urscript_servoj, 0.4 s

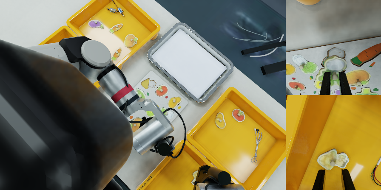R joints -15 -74 29 -114 -50 64 18, 213 -366 47, 1 -5 -100, -92 -40 1, 22. L joints -83 9 -83 -82 48 83 91, 234 -96 55, 12 2 -99, -98 16 -11, 10. Camera 175 -91 855, 16 15 -98, 69 -72 0
servoj([-0.2572, -1.2834, 0.5116, -1.9941, -0.8724, 1.1166, 0.3175]) # right
rq_move(167) # right
servoj([-1.4401, 0.1581, -1.4459, -1.4376, 0.8425, 1.4431, 1.5829]) # left
rq_move(216) # left

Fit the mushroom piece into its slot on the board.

servoj([-0.2526, -1.2809, 0.5099, -1.9836, -0.8725, 1.1035, 0.3175]) # right
rq_move(162) # right
servoj([-1.4384, 0.1581, -1.4491, -1.4352, 0.8391, 1.4377, 1.5828]) # left
rq_move(255) # left
